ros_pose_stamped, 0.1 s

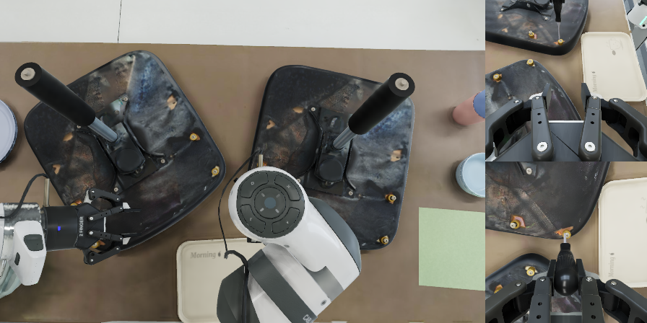R 458 -16 217, 0 0 -100, -100 3 0, 26. L 422 224 231, 5 -73 -68, -100 -7 0, 45. Camera 450 15 874, 15 -1 -99, 1 -100 1
right_pose: {position: {x: 0.4578, y: -0.0162, z: 0.2168}, orientation: {x: -0.698, y: 0.716, z: -0.001, w: 0.002}}
right_gripper: {position: 0.0261}
left_pose: {position: {x: 0.4215, y: 0.2239, z: 0.2309}, orientation: {x: 0.670, y: -0.627, z: 0.290, w: 0.271}}
left_gripper: {position: 0.0451}

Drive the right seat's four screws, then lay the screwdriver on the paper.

right_pose: {position: {x: 0.4573, y: -0.0162, z: 0.2188}, orientation: {x: -0.698, y: 0.716, z: 0.002, w: -0.001}}
right_gripper: {position: 0.0000}
left_pose: {position: {x: 0.4216, y: 0.2239, z: 0.2309}, orientation: {x: 0.670, y: -0.627, z: 0.290, w: 0.272}}
left_gripper: {position: 0.0446}
